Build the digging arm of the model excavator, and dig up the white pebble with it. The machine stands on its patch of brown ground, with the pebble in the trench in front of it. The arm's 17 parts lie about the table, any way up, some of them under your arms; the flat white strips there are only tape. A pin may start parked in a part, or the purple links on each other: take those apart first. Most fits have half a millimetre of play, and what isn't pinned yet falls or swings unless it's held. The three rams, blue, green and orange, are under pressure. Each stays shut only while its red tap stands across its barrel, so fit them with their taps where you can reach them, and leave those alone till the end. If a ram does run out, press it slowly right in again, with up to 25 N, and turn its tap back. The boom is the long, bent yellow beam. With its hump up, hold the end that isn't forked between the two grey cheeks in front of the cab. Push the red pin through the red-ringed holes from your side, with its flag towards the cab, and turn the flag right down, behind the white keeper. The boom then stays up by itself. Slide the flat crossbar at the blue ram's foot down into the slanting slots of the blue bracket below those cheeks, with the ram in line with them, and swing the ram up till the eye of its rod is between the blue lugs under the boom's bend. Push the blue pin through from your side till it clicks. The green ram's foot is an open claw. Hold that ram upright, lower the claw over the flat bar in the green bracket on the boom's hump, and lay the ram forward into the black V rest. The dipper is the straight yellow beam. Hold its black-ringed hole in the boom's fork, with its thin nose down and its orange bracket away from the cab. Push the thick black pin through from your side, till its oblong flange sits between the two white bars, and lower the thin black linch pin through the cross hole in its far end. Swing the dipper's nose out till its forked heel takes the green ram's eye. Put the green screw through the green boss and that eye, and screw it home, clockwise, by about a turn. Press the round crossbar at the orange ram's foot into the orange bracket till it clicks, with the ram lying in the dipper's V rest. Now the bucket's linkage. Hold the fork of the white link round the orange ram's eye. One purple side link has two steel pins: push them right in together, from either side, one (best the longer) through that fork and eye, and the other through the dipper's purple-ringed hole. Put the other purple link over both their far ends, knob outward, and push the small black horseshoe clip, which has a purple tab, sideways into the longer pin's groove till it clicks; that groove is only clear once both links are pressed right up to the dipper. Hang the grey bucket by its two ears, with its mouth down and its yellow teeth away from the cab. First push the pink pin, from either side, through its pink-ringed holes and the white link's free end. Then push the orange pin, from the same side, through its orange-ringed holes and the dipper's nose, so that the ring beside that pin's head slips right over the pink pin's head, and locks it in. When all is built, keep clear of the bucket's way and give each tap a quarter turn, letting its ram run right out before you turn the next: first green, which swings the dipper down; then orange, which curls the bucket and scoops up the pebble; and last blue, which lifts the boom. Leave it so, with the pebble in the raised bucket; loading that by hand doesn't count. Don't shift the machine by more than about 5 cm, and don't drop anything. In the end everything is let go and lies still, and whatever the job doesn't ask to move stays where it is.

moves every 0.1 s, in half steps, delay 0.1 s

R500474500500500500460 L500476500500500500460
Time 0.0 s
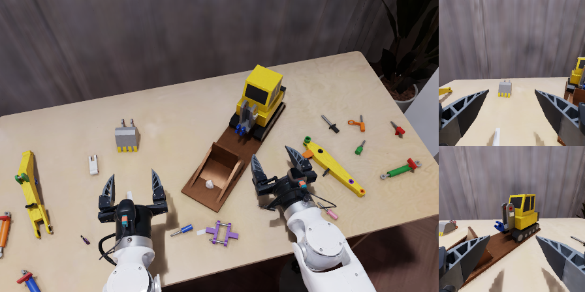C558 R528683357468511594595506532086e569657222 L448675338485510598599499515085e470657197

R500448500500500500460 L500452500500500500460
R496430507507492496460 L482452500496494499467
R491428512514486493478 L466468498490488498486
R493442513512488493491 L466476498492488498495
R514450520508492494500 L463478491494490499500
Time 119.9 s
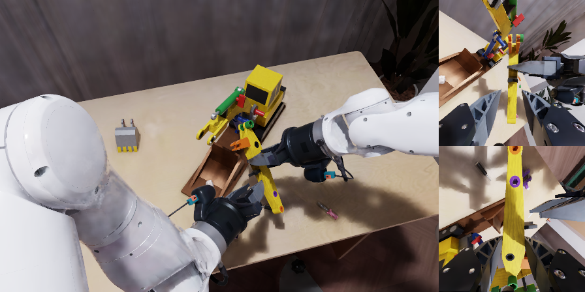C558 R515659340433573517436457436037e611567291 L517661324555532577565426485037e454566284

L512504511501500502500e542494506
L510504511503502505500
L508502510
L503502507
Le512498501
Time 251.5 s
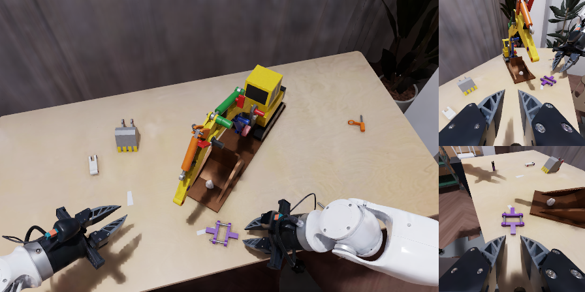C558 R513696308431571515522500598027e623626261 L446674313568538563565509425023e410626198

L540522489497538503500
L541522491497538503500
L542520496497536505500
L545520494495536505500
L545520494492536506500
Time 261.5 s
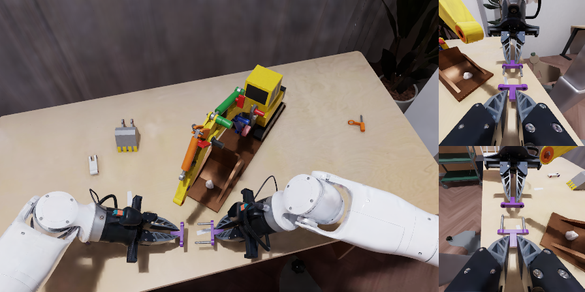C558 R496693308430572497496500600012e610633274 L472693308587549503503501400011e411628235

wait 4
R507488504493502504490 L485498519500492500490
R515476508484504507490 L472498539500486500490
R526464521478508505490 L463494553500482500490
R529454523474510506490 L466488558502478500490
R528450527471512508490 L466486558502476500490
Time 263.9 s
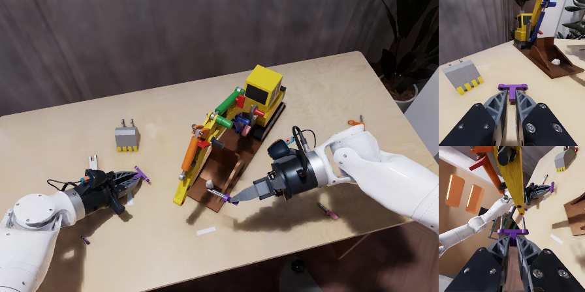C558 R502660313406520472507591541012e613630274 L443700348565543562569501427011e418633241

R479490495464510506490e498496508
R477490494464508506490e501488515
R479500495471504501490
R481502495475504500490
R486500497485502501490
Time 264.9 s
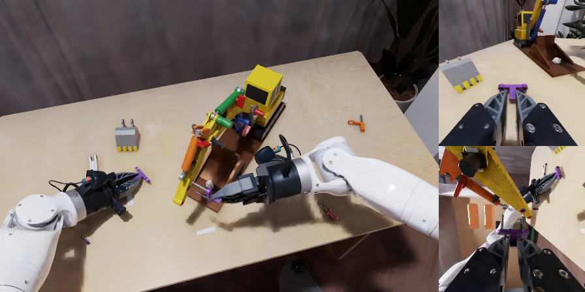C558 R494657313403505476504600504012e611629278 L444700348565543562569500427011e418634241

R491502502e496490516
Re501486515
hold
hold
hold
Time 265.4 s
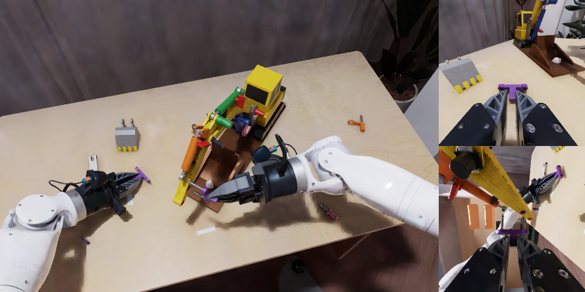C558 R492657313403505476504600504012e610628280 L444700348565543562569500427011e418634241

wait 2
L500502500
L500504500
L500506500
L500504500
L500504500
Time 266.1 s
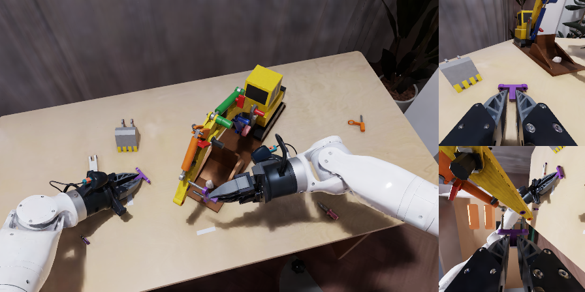C558 R492657314403505476504600504012e610628280 L444701348565543562569500427011e419634242

L500504500
L500506500
L500504500
L500504500
hold
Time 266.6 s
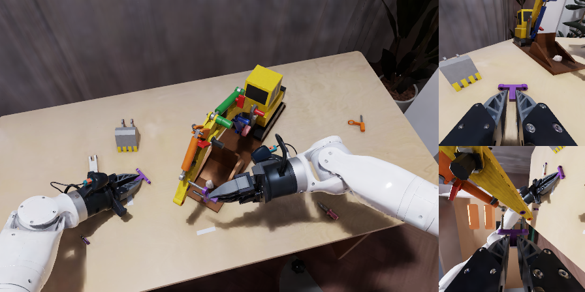C558 R492657314403505476504600504012e610628280 L444702348565543562569501427011e419635242

hold
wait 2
L500502498500500500514
L500502498500500500514
L500502500500500500511
hold
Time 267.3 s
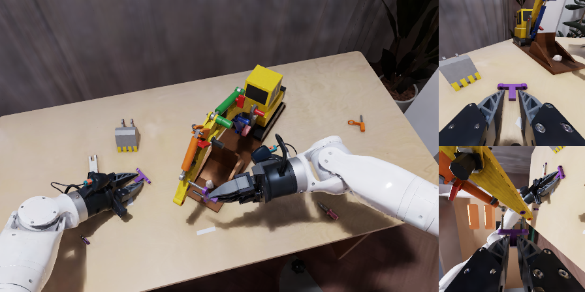C558 R492657314403505476504600504012e610628280 L444703348565543562569501427023e419635242

hold
hold
hold
L483486486500500500514
L466474469500500500514
L451472466498486501507
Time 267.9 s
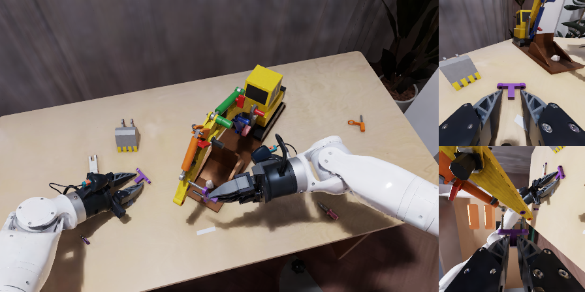C558 R492657314403505476504600504012e610628280 L442701346566543562568500427034e418634240

L452474468495476503500
L462478468493472503500
L465480475493466503500
L474482481493464503500
L477486484493464503500
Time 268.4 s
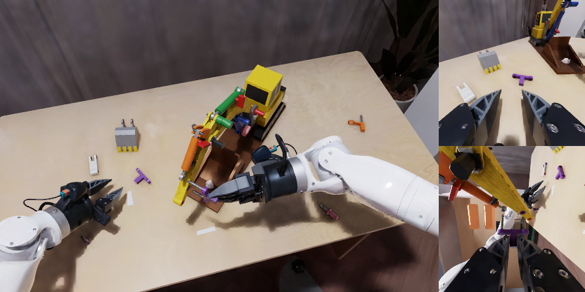C558 R492657314403505476504600504012e610628280 L430696340546548574585499448037e409628223

L482488488496464501500
L482490490496464501500
L485492494496464499500
L484490498500464500500
L484494500500464500500
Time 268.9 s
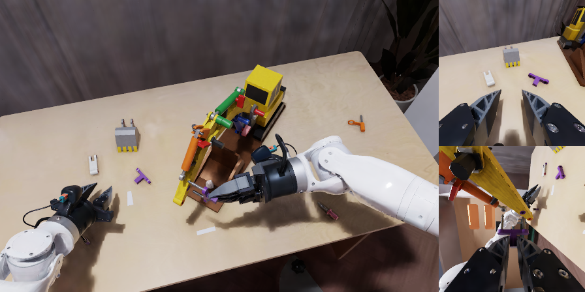C558 R492657314403505476504600504012e610628280 L424694339517552584598499481037e407626214

L485498503500464500500e522530487
L488500509502464499500e529542492
L487500513504464499500
L486504517504468499500
L489506520503476497500
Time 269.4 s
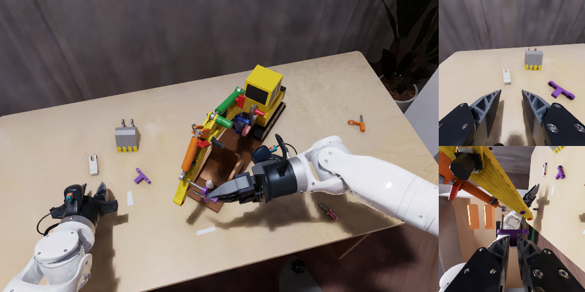C558 R492657314403505476504600504012e610628280 L418694340487551585599500515037e412633212

L488504516502482499500
L489502514502490500500
L493504513
L493504513500496500500
L495506513
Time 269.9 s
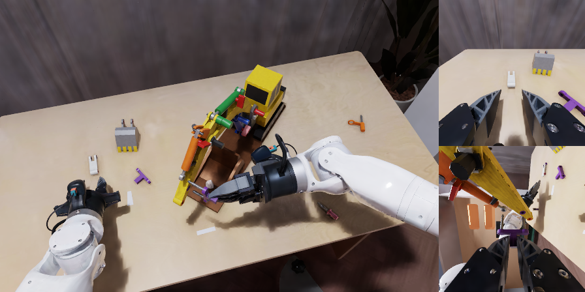C558 R492657314403505476504600504012e610628280 L416696344478549584597499526037e417638216

L495508511502496500500
L494506509
L497504503
hold
hold
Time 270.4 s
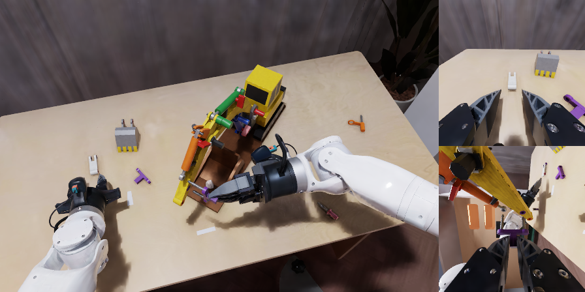C558 R492657314403505476504600504012e610628280 L415697346477549584596498528037e419640219

hold
L495510513
L490520526501500504500
L488524534
L489526537
L491518531
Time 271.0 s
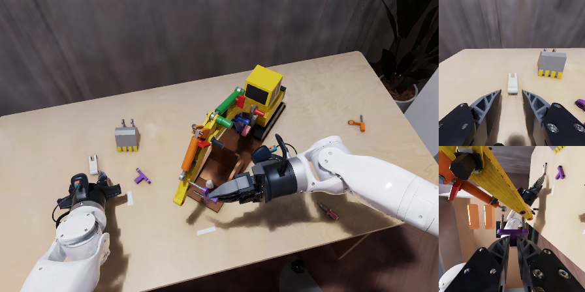C558 R492657314403505476504600504012e610628280 L413701353476548584596500527037e421642223

L493512523
L497506512
hold
L502500500502502500462
L500500500502502500462
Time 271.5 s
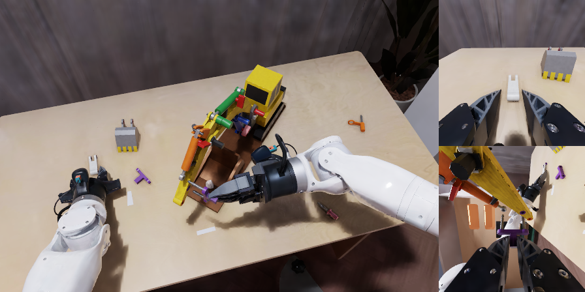C558 R492657314403505476504600504012e610628280 L412703356476547585596500527030e423643227

L499502498500500502478
L499502498498500501481
L499502498498500500481
L499502498500500500481
L502486490
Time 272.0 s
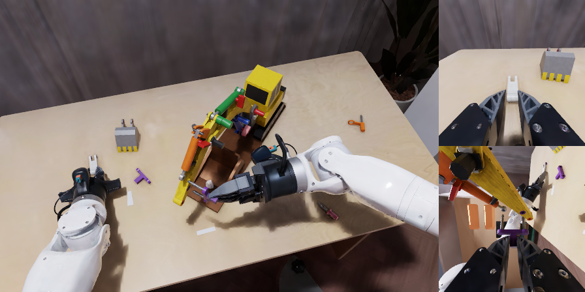C558 R492657314403505476504600504012e610628280 L412702356476547585596500527020e422642227

L504468484
L504452484
L504448484
L502468490
L500488498
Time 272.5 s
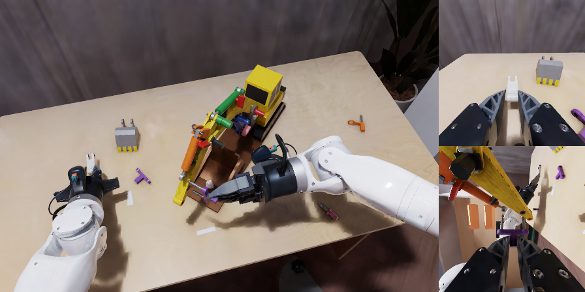C558 R492657314403505476504600504012e610628280 L414694353476547585596501526020e419640223

hold
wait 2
L516488485504506499490
L533478473509512498490
L544476463511516498490
L547476460511518496490
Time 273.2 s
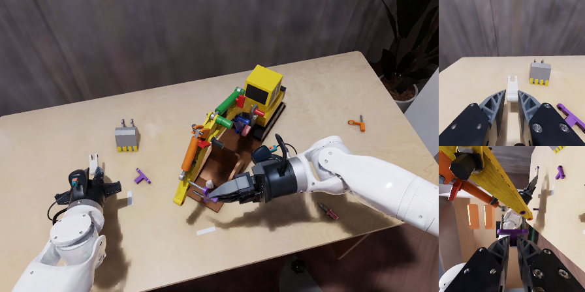C558 R492657314403505476504600504012e610628280 L418691349482543588598499521020e417638218

L545476455513520497490
L544476455513520499490
L544480453513520499490
L544480453515520497490
L544482453513520499490
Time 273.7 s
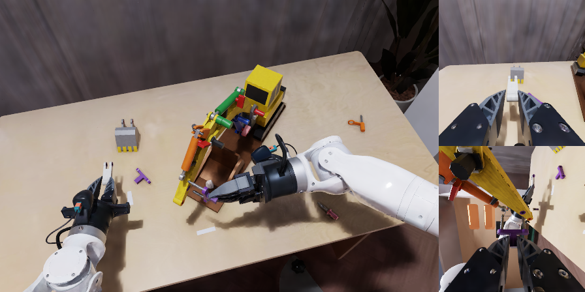C558 R492657314403505476504600504012e610628280 L430684338499531595600494503020e412631207

L544482453513522499490
L546478453515522497490
L544482453515520499490e497482470
L546482453515520499490e498486475
L544482455515520497490
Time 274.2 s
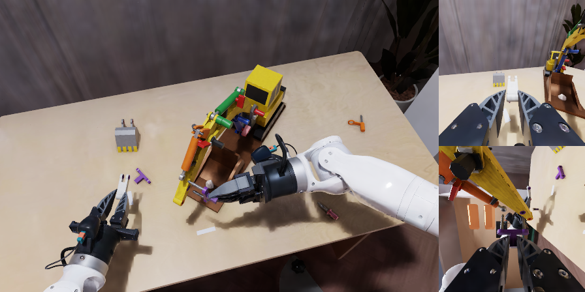C558 R492657314403505476504600504012e610628280 L442678326518518597598494483020e409625200

L545480457515520497490
L547480458515520497490
L553480457515522497490
L552478461515520497490
L553474467515518497490
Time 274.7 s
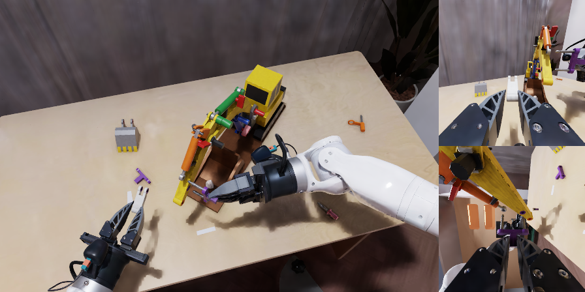C558 R492657314403505476504600504012e610628280 L455671316536502593593495464020e409622196

L554474472513518497490
L535484484509512498490
L536480494509510498490
L550468497511512498490
L547464509509510498490
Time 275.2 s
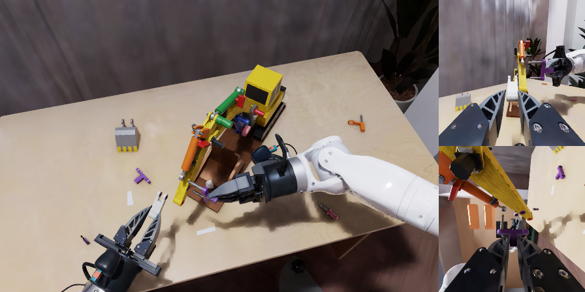C558 R492657314403505476504600504012e610628280 L466665311548492588588499452020e409623196

L537468519504506499490
L520480513
L507492504e507510496
Le507508496
hold
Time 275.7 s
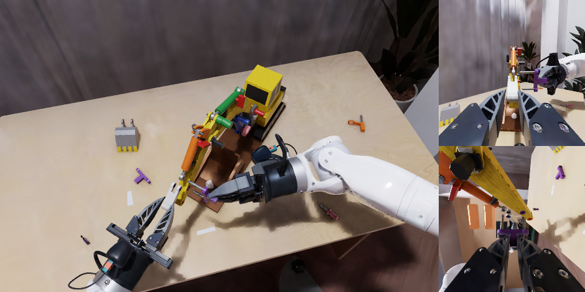C558 R492657314403505476504600504012e610628280 L472660314551489585586500449020e411626197

hold
hold
L501498502
L505496503
L505494505500500502490
L505492505
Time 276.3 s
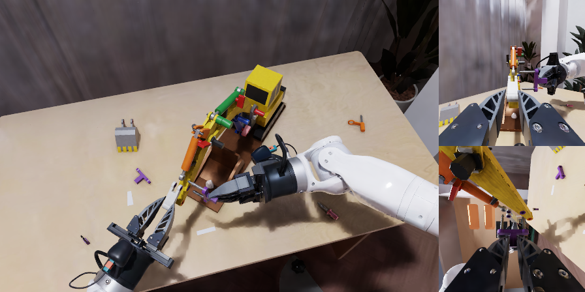C558 R492657314403505476504600504012e610628280 L472660314551490585586500449020e411626196

L503492505
L501494504
L501494504
L501494504
L501494504
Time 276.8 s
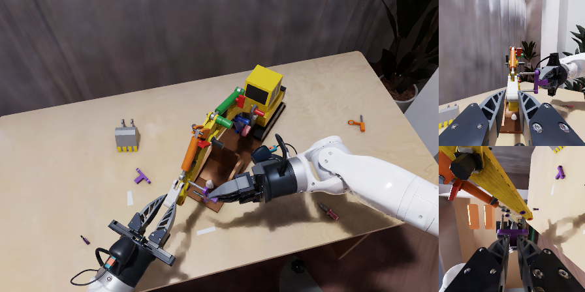C558 R492657314403505476504600504012e610628280 L473660315551490585586500449020e411626197

L503494505
L503494505
L503492505
L503492507
L504492507
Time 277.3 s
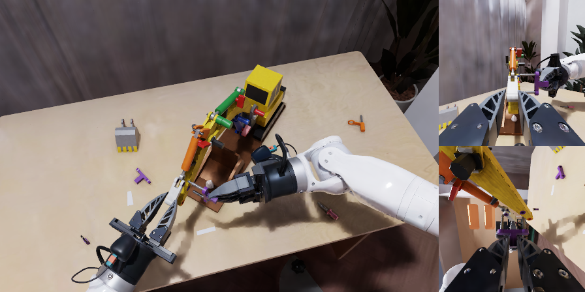C558 R492657314403505476504600504012e610628280 L473659316551490585586500449020e411627197

L504492507
L504492507
L503494505
L503494505
L501496502
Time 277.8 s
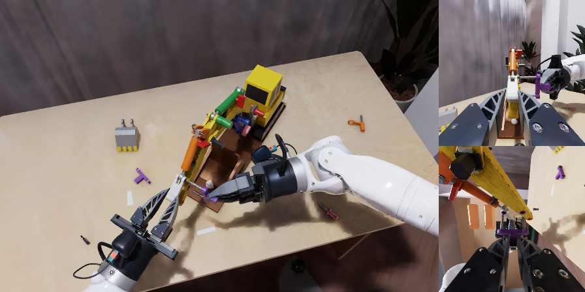C558 R492657314403505476504600504012e610628280 L474658317551490585586500449020e411627198

hold
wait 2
L500498500500500502490
hold
hold
L500498502
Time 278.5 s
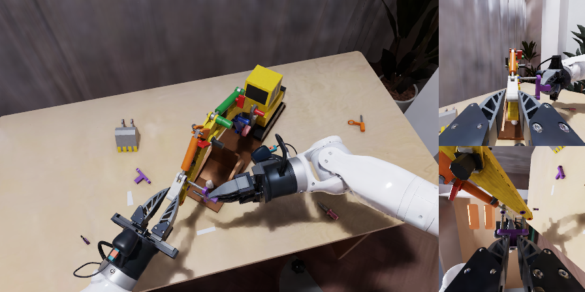C558 R492657314403505476504600504012e610628280 L474657317551490585586501449020e411627198

hold
hold
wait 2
R498500501 L500500500501498502490
R495502505500500502490 L498500500503498505490
R495500505
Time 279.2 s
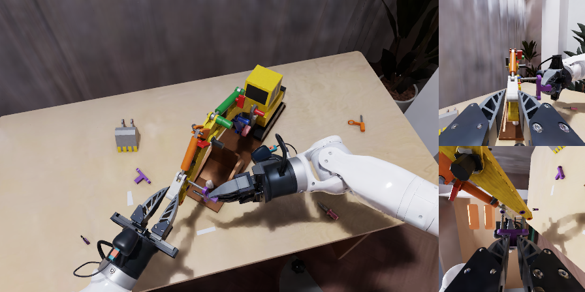C558 R492657314403504476504600504012e610628280 L474657318551491586586503449020e411627198

R495500503500500502490e499488512
R496500501e501484515
R496504501
R496500501
R495500503
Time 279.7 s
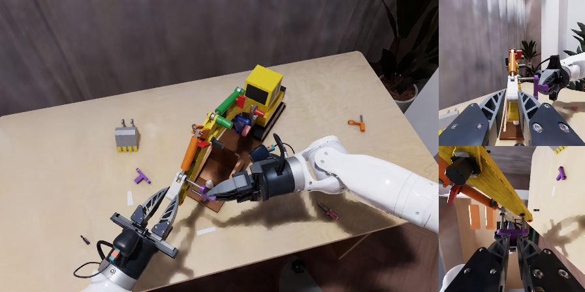C558 R491657315403503476503600503012e609626282 L474657318551491586586503449020e411627198

R496500501
R496500501e499486514
Re501484513
hold
hold
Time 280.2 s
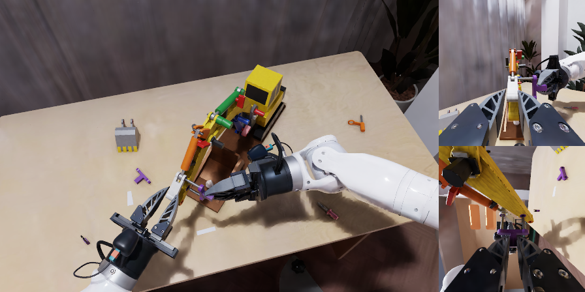C558 R490657315403503476502600503012e609625284 L474657318550491586586503450020e411627198

hold
hold
R498500501500504500490
R497500503500508502490
R498500501498506500490
R497502503
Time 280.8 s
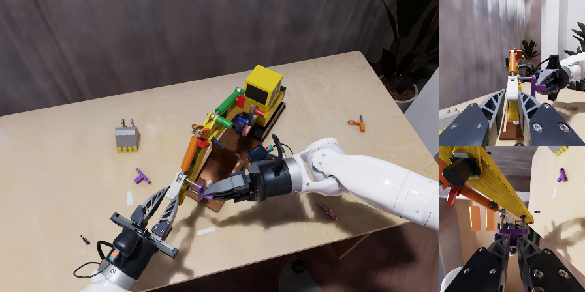C558 R490657315402503479502600503012e609625284 L474657318550491586586503450020e411627198

R497502505
R497502505
R497502505e497490512
R496500507e497488514
R497502505
